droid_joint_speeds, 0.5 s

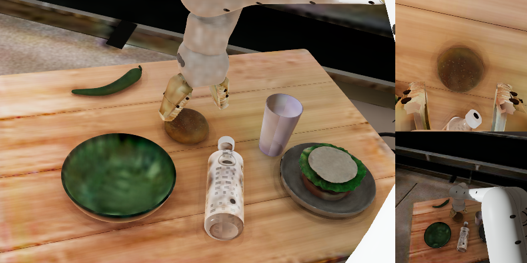R joints 6 55 36 71 -27 62 26, 636 -13 55, -3 4 -100, 32 -95 -4, 110. Camera -110 220 704, 71 -24 -67, -20 -97 13

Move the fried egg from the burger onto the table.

[-0.54, -0.11, 0.36, -0.23, 0.42, 0.40, -0.83, 0.35]
